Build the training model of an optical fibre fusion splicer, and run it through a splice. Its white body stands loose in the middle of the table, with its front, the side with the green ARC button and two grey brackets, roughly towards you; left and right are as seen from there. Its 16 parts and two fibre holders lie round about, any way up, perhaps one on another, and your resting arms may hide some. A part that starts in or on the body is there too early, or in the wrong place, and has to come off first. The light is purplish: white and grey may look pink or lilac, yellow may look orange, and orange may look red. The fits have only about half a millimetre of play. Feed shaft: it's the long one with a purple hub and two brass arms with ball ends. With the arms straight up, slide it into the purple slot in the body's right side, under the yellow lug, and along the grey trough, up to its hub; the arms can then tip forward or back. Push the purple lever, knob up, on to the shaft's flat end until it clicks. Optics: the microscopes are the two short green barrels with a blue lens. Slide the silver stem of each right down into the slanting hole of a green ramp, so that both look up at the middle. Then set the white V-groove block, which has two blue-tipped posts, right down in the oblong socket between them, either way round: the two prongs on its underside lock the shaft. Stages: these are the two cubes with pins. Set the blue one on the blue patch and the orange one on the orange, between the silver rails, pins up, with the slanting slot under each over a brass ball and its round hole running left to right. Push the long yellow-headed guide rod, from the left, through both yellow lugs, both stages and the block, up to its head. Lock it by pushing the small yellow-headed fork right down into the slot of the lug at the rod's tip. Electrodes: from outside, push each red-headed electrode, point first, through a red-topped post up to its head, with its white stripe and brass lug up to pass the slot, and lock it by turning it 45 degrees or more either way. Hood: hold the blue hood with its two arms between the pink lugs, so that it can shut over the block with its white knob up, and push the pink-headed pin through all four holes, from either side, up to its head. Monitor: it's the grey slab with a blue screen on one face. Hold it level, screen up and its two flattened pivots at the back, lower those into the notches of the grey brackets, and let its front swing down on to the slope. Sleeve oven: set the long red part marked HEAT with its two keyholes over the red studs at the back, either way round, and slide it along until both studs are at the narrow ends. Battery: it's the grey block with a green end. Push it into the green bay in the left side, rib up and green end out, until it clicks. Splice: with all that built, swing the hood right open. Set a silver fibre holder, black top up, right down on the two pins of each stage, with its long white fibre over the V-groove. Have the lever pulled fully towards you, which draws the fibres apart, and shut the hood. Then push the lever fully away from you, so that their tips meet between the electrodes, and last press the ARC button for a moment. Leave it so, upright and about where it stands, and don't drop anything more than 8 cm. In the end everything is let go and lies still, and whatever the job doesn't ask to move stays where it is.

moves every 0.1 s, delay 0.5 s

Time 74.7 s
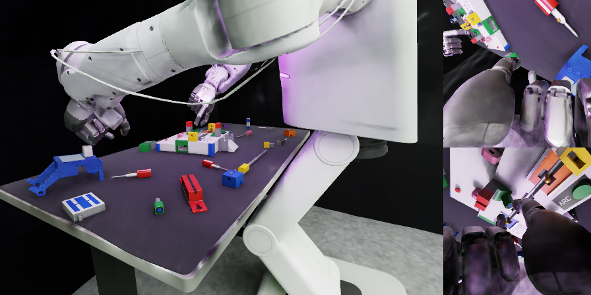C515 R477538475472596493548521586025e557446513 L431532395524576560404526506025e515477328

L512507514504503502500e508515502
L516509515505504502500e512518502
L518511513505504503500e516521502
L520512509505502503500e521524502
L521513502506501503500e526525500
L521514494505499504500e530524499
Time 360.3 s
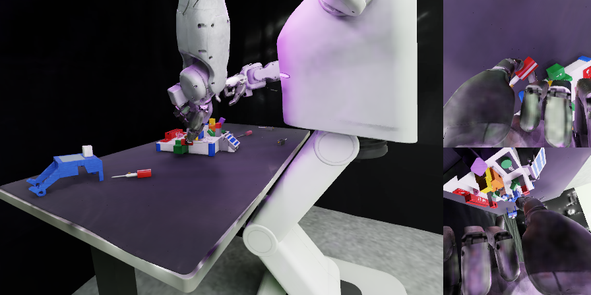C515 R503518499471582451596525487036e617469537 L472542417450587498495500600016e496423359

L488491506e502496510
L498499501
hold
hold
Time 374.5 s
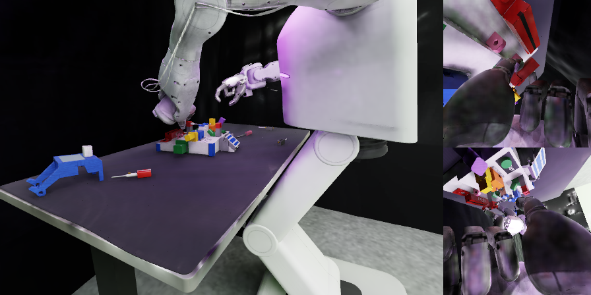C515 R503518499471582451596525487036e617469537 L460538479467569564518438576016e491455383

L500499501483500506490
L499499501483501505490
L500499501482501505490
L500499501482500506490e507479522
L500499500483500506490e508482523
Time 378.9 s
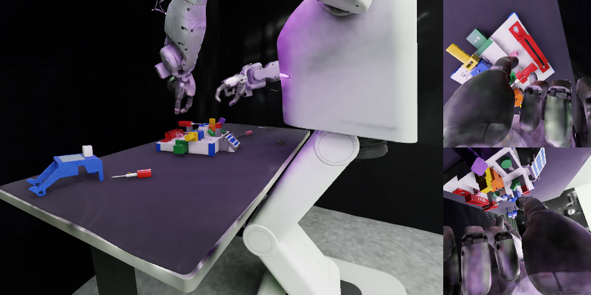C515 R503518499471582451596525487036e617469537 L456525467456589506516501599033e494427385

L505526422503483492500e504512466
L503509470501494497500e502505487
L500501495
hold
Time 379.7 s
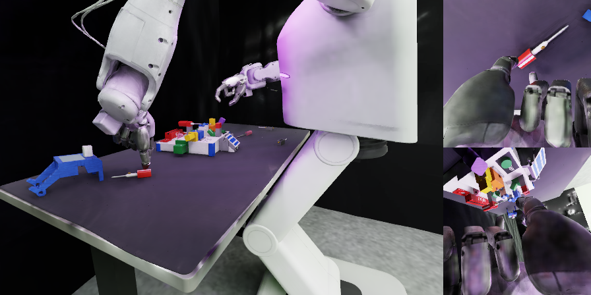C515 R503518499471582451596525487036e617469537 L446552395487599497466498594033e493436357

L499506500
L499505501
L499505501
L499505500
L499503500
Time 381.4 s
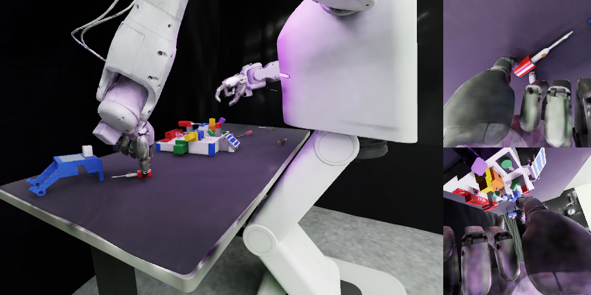C515 R503518499471582451596525487036e617469537 L445558395487599497466499594030e492442360

Le501502495
Le501501495
hold
hold
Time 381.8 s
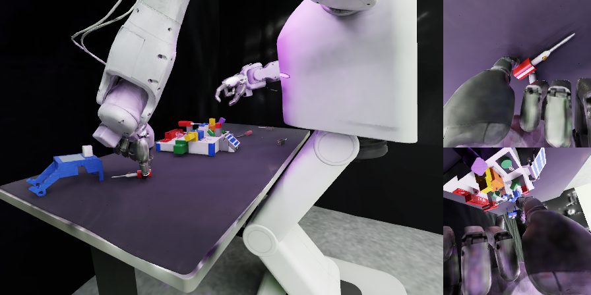C515 R503518499471582451596525487036e617469537 L445559395487599497466499594030e491443360

hold
hold
L500500499500500500478
L500500499500500500478
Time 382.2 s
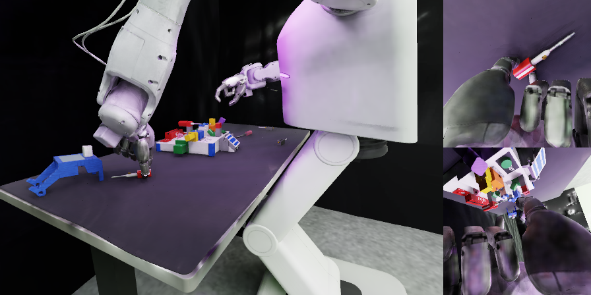C515 R503518499471582451596525487036e617469537 L445559395487599497466498594030e492443359

L500500500500500500494
L500500500500500500494
L500500500500500500494
L500494500
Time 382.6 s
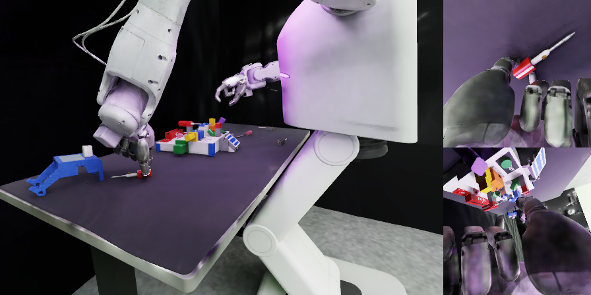C515 R503518499471582451596525487036e617469537 L445559395487599497466498594016e492443359

L500488500
L499492500
L500492500
L500488500
L499485500
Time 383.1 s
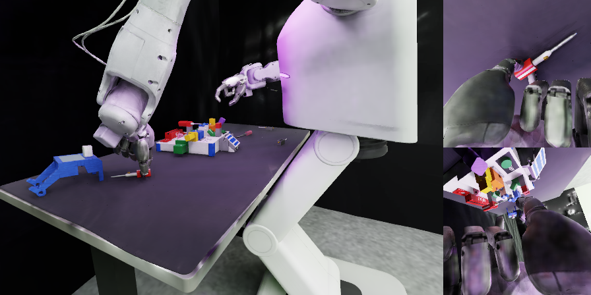C515 R503518499471582451596525487036e617469537 L445558395487599497466498594016e492442358

L500487500
L500493500
L500498500
hold
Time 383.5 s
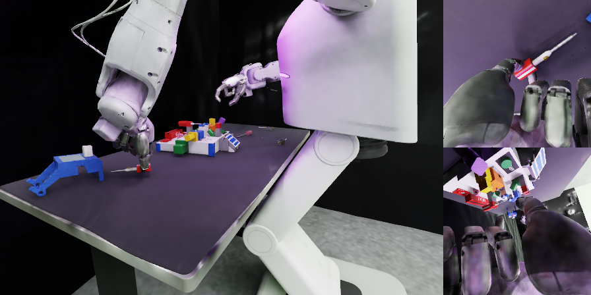C515 R503518499471582451596525487036e617469537 L445554395487599497466498594016e492439357

hold
L504495514501501500490e500496504
L518481549503506499490e500484515
L535465581504511500490e501471526
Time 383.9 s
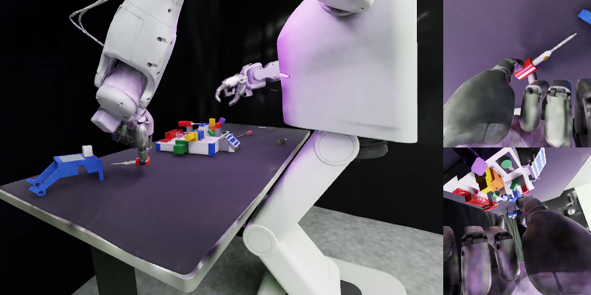C515 R503518499471582451596525487036e617469537 L445550395487599497466498594016e493435356

L548459586504514501490e505465531
L550463569502514501490e508467528
L536476541500509501490e507478518
L513491514500503500490e503491507
L502498502
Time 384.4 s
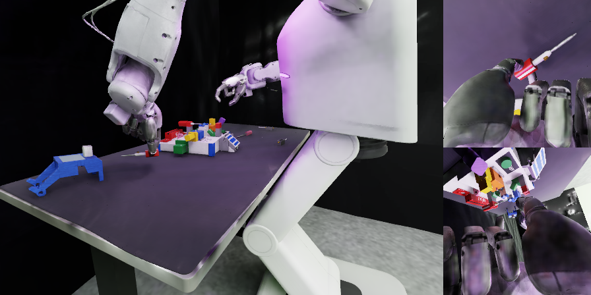C515 R503518499471582451596525487036e617469537 L454543414488599502474495596016e494430361

hold
hold
hold
L512500512500503501490e500498507
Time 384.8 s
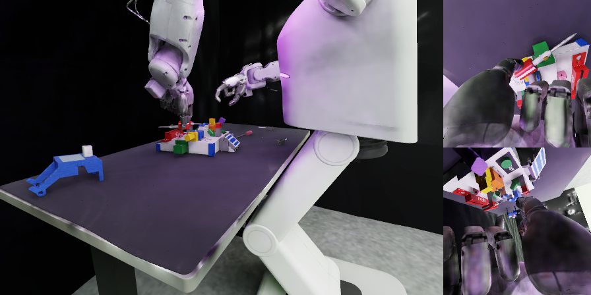C515 R503518499471582451596525487036e617469537 L468532434488599505488494599016e496420370

L545500539501510501490e501496524
L584501559501519502490e504495541
L608501558502524502490e508495549
L605499542503522502490e510497545
L574500521502515501490e508499531
L529500507500506500490e503500512
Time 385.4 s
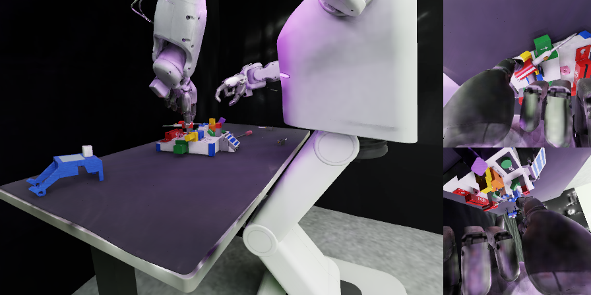C515 R503518499471582451596525487036e617469537 L477532442488599507494493600016e496419375

L504500501
hold
hold
hold
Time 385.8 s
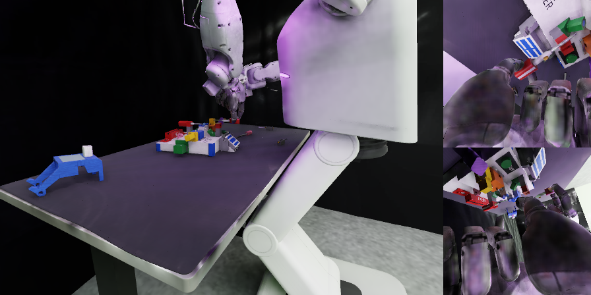C515 R503518499471582451596525487036e617469537 L517532460488598513524490597016e499418390

L503506501499501500490e495509498
L506517502497503500490e488526494
L505519501497502499490e487528493
L502509500e494514496
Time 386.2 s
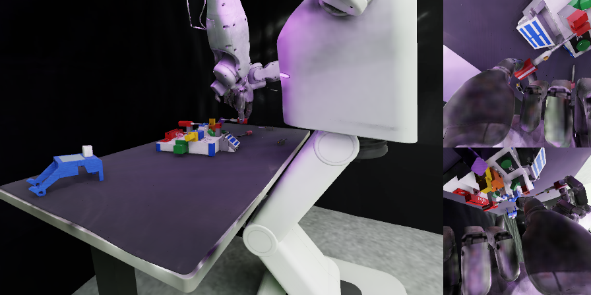C515 R503518499471582451596525487036e617469537 L518532460488598513525490596016e498420392

hold
hold
hold
hold
L498500500
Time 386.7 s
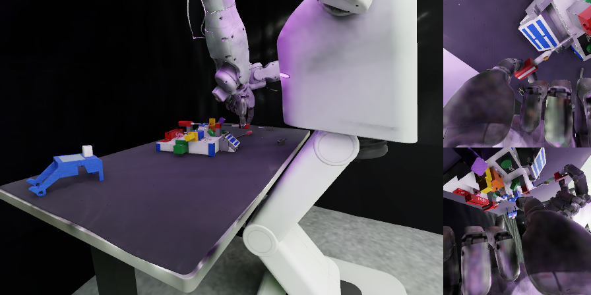C515 R503518499471582451596525487036e617469537 L520538461489599510527493596016e495426390

L497500501
L497500501500501500490
L497500501
L497500501
L497500501
hold
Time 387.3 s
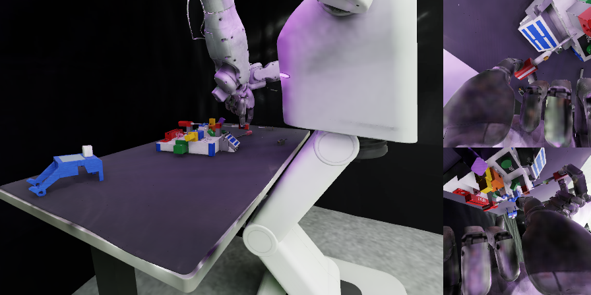C515 R503518499471582451596525487036e617469537 L519538461489599510527493596016e495427390

hold
hold
hold
hold
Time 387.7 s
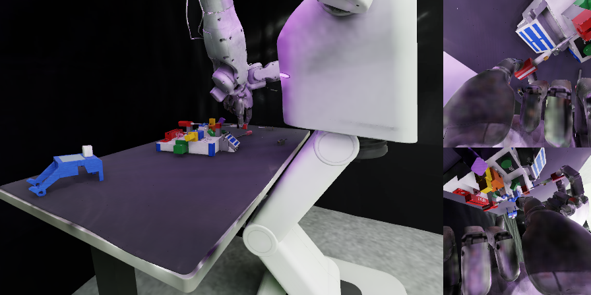C515 R503518499471582451596525487036e617469537 L518538462489599510528493596016e495427390

L499501500
L497501500
L496500501
L494500502
L494500502
L494500502
L495500502
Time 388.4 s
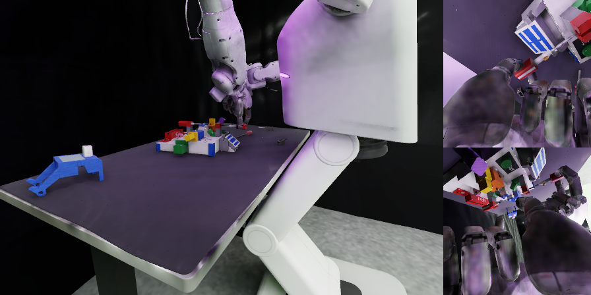C515 R503518499471582451596525487036e617469537 L517538462489599510528493596016e495427390

L496500501
L496500501
L496500501
L497500501
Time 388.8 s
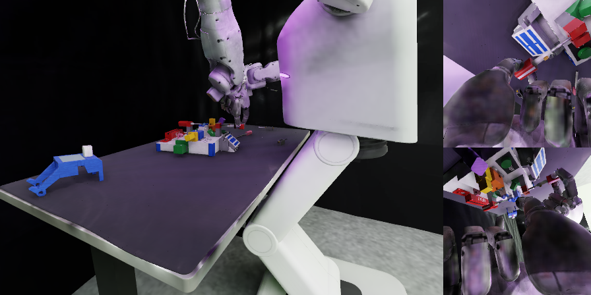C515 R503518499471582451596525487036e617469537 L515538462489599510528493596016e495427390

L497500501
L497500501
L497500501
L497500501
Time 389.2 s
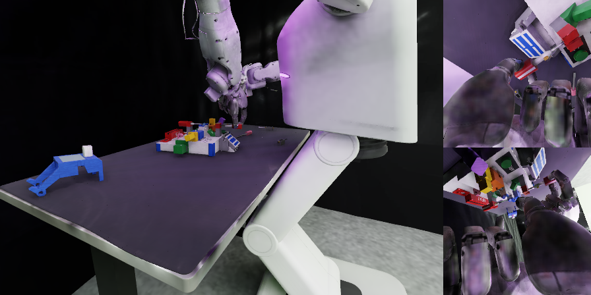C515 R503518499471582451596525487036e617469537 L513538463489599510528493596016e495427390

L497500501
L497500501
L497500501
L497501501
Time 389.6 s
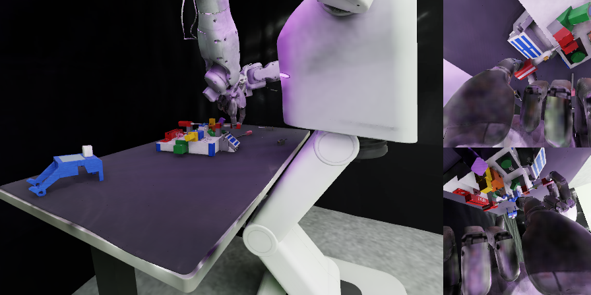C515 R503518499471582451596525487036e617469537 L512538463489599510528493596016e495427390

L497501501
L497500501
hold
hold
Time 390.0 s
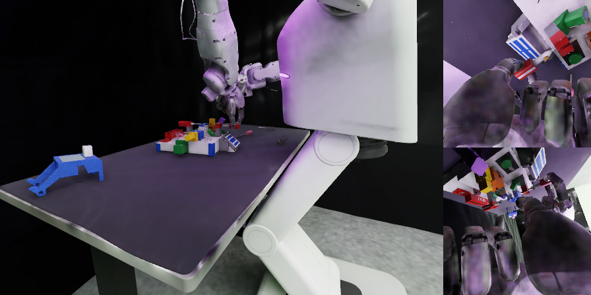C515 R503518499471582451596525487036e617469537 L511538464489599510528493596016e495428390

hold
hold
L498500501
L497500501
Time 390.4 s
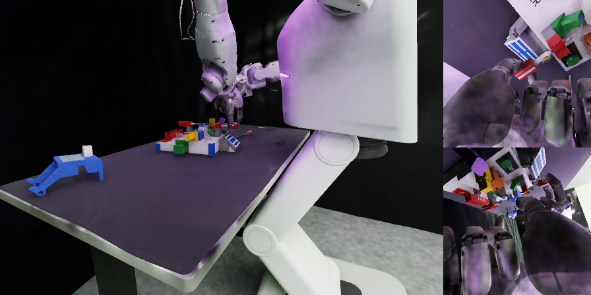C515 R503518499471582451596525487036e617469537 L509538464489599510528493596016e495428390

L497500501
L497500501
L497500501
L497500501
L497500501
L497500501
